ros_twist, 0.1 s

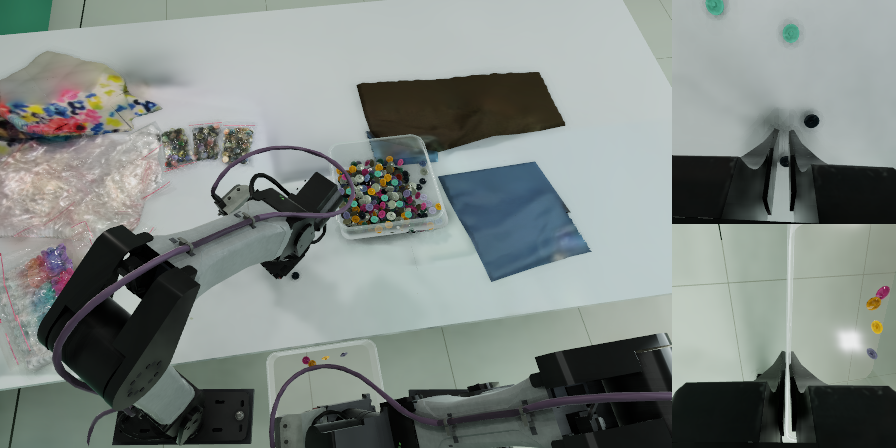R -2 -16 252, 12 47 -87, 98 10 18, 2. L 255 98 305, 29 33 -90, 76 -65 1, 9. Camera -22 6 1080, 41 -1 -91, 0 -100 2

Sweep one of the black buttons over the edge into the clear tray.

right_twist: {linear: {x: 0.000, y: 0.000, z: 0.000}, angular: {x: 0.00, y: 0.00, z: 0.00}}
right_gripper: {position: 0.000}
left_twist: {linear: {x: -0.086, y: -0.110, z: 0.001}, angular: {x: -0.01, y: -0.04, z: -0.22}}
left_gripper: {position: 0.010}
